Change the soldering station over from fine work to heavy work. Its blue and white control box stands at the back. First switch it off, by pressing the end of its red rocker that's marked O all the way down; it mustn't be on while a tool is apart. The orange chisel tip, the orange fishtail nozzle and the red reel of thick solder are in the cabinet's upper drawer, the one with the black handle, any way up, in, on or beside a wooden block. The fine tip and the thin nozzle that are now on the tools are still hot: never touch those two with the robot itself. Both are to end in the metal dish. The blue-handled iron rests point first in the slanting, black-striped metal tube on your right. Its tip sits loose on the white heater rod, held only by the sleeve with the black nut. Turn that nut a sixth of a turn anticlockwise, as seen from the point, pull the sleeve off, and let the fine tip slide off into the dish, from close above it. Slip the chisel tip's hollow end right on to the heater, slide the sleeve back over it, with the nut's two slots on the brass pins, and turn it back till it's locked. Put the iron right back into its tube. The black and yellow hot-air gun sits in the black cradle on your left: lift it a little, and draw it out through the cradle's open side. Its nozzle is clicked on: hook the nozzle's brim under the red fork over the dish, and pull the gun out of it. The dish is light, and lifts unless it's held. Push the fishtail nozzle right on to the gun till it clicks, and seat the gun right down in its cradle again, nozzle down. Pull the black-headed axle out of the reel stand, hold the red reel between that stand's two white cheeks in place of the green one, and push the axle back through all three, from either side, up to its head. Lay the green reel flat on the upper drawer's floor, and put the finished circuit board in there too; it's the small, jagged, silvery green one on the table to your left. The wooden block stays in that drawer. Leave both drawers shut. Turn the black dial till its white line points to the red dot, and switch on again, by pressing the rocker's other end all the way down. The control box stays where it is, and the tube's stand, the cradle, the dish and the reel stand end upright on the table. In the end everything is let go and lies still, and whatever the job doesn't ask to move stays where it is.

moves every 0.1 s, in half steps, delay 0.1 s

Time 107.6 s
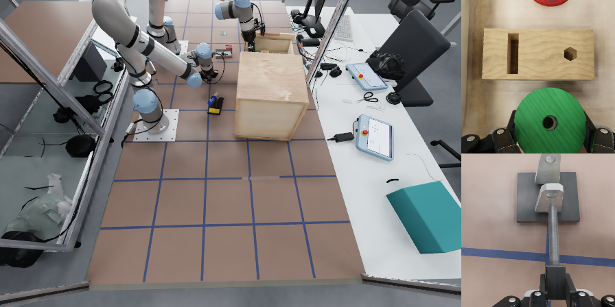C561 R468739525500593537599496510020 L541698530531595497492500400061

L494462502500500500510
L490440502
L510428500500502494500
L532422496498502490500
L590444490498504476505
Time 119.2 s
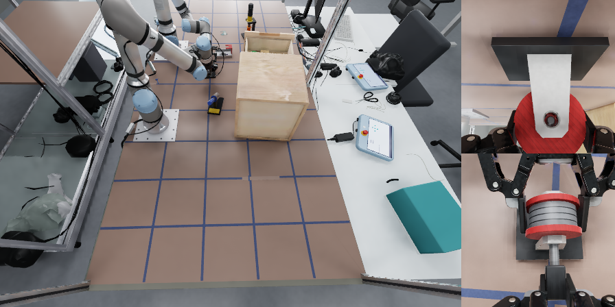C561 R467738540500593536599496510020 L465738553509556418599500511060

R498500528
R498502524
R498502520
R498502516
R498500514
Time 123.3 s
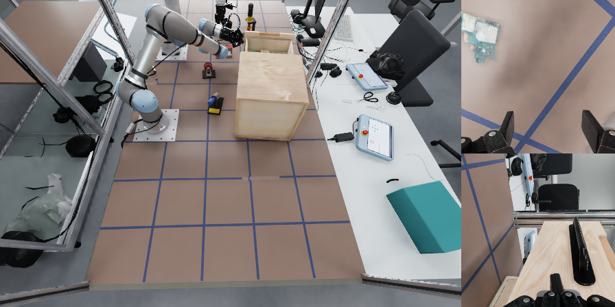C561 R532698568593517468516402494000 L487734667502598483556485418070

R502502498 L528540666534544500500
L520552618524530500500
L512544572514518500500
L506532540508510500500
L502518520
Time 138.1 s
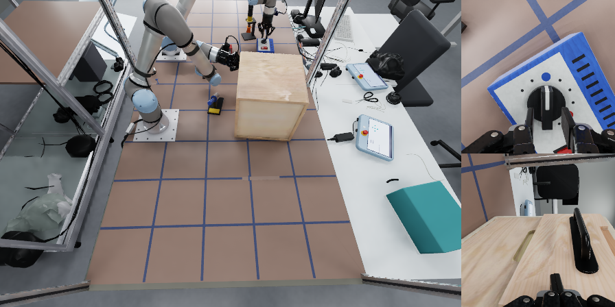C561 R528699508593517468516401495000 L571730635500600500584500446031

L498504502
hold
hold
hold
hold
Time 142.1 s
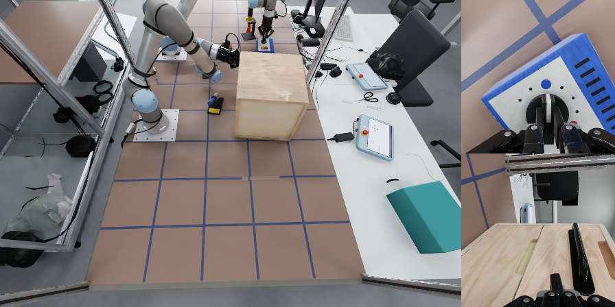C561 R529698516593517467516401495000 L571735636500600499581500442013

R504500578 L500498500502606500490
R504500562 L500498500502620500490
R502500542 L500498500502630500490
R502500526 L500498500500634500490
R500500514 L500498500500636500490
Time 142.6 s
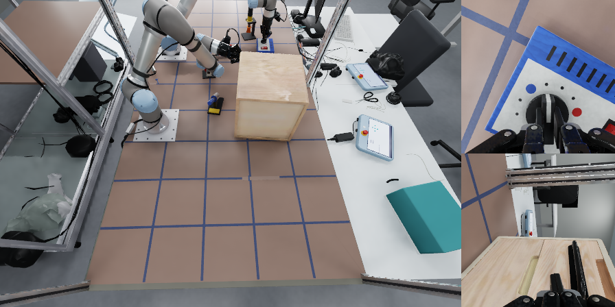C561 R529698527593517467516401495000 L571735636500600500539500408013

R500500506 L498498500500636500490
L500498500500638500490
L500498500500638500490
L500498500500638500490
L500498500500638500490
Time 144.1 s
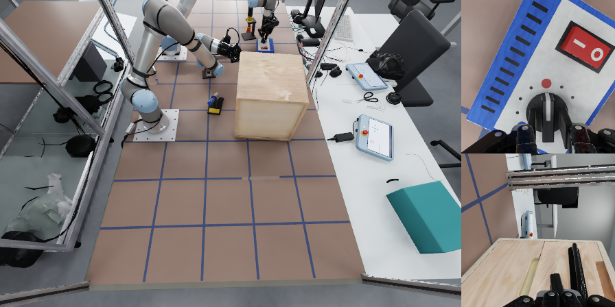C561 R529699528593517468516401495000 L571733636500600500411500455027

L516456452496428476474
L520470432492398468474
L524484416484376460488
L526492406476362456500
L526500406470364456500
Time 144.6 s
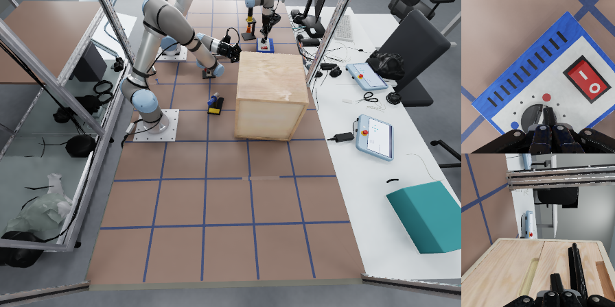C561 R529699528593517468516401495000 L573728629512599500435508424000

L524506408464368458500
L518516430470400468500
L512526450478432478500
L506522470486460486500
L502518482494480492500
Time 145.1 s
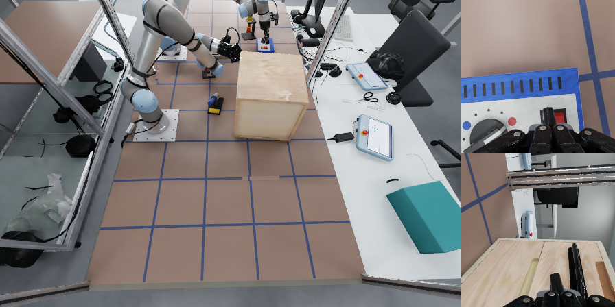C561 R529698528593517468516401495000 L577730617532595499490502400000

L500514490496490496500
L500508494
L500506496
L500504498
hold
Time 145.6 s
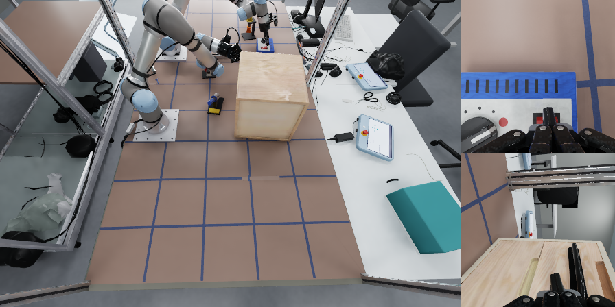C561 R529698528593517467516401495000 L577731616534594499497500400000

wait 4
L500500500
L500502500
L500504500
L500506500
L500506500
L500508500
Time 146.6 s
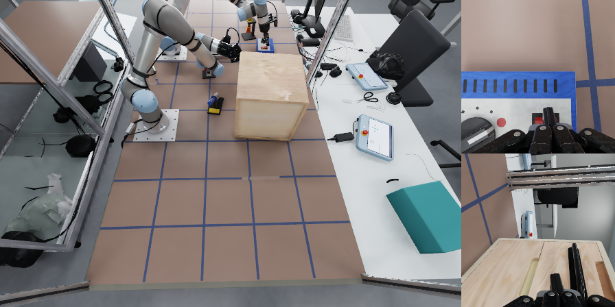C561 R529698528593517467516401495000 L577732616534594499497500400000

L500508500
L500508500
L500508500
L500508500
L500508500
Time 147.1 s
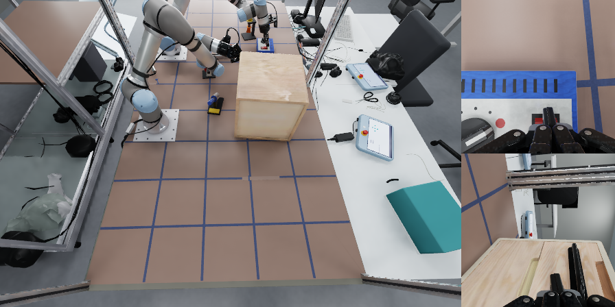C561 R529698528593517467516401495000 L577733616534594499497500400000

L500506500
L500506500
L498508500
L498508500
L498508500
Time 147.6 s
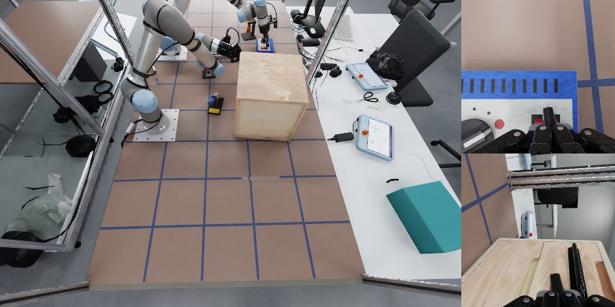C561 R529698528593517467516401495000 L577734616534594499497500400000

L498508500
L500508500
L500508500
L500508500
L500508502
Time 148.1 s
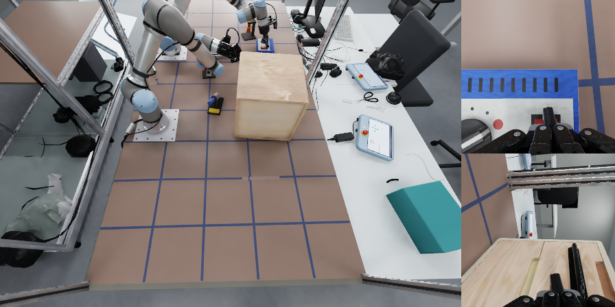C561 R529698528593517467516401495000 L577735616534594499497500400000

L498508502
L498508502
L498508502
L500500500
hold
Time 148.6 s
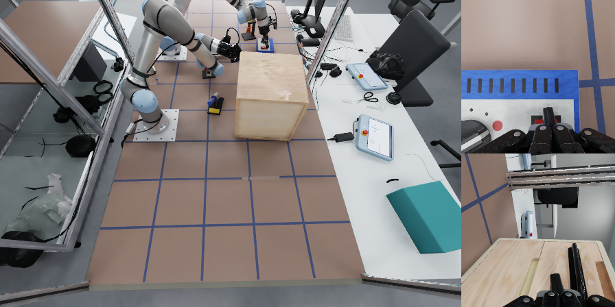C561 R529698528593517467516401495000 L577736616535594499497500400000

L500498500
L500496500
hold
hold
hold
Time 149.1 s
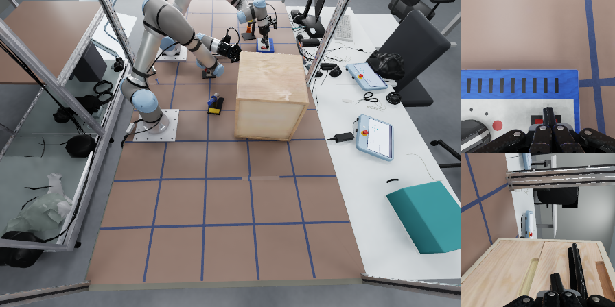C561 R529698528593517467516401495000 L577736616534594499497500400000

L500484500
L500472500
L492444500
L486420500
L464404500
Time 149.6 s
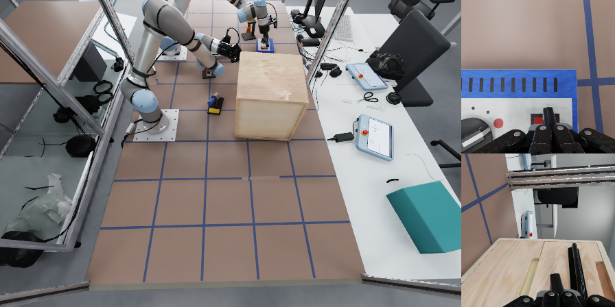C561 R529698528593517467516401495000 L576733615534594499497500400000

L446394500
L436398500
L432406500
L442424500
L454442500
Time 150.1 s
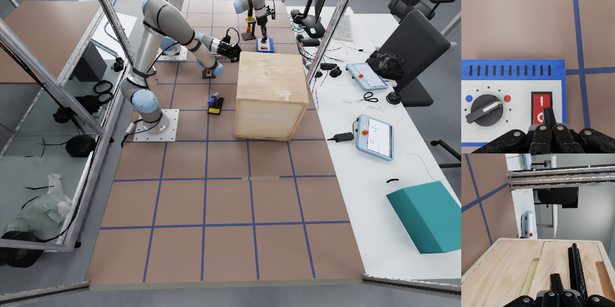C561 R529698528593517467516401495000 L569719615534594499497500400000

L470462500
L482476500
L490486502
L494492502
L498496502
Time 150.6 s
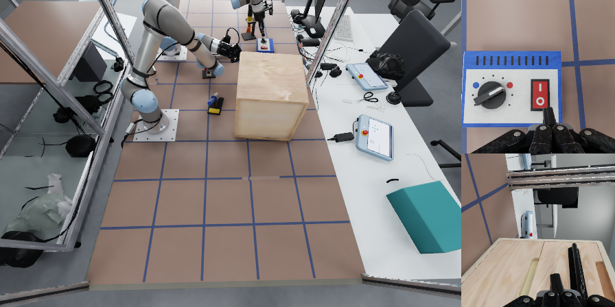C561 R529698528593517467516401495000 L565713615534594499497500400000

hold
hold
hold
hold
hold
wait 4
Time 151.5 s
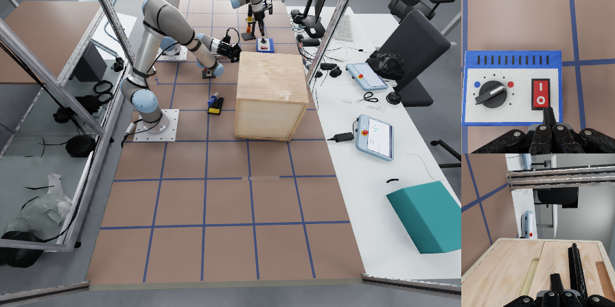C561 R529698528593517467516401495000 L564713615534594499497500400000

hold
hold
hold
hold
hold
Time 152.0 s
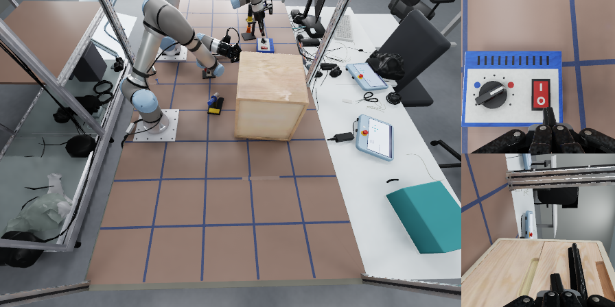C561 R529698528593517467516401495000 L565713615534594499497500400000

done
